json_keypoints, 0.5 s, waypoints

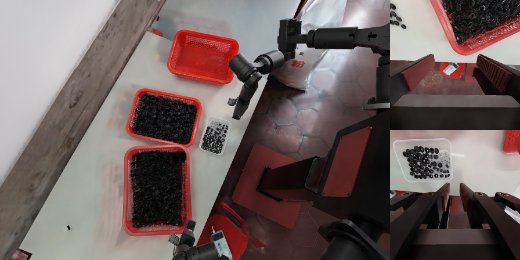R 398 -105 153, 0 0 -100, 10 -100 0, 22. L 389 464 184, 4 -1 -100, 4 -100 2, 86. Camera 424 292 1245, 10 -22 -97, -91 -42 0
{"right": {"points": [398.7, -104.6, 273.2, 396.0, -83.7, 153.2, 400.1, -125.8, 153.2]}, "left": {"points": [384.2, 465.6, 304.2, 390.6, 411.1, 185.1, 386.4, 516.6, 183.5]}}

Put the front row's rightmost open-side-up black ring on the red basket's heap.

{"right": {"points": [395.4, -38.1, 235.2, 392.4, -16.7, 115.1, 398.0, -60.2, 115.2]}, "left": {"points": [382.5, 467.0, 303.1, 388.9, 412.6, 184.0, 384.6, 518.1, 182.3]}}
